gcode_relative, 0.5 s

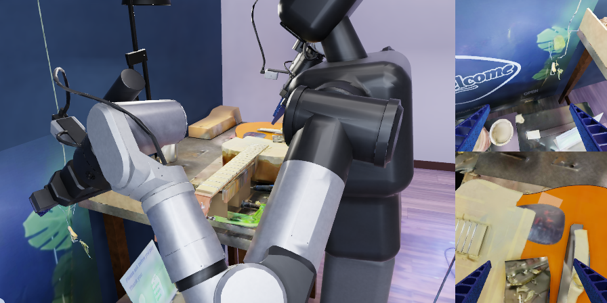R 274 -398 188, 52 14 -84, 26 -97 0, 102. L 437 327 185, 77 -19 -61, -26 -97 -2, 103. Camera -76 765 502, 38 -86 -34, -91 -41 0

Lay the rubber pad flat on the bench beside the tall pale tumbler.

T1 G91 G1 X-65.9 Y-14.8 Z2.3 A-0.6 B3.2 C2.4 S98.4
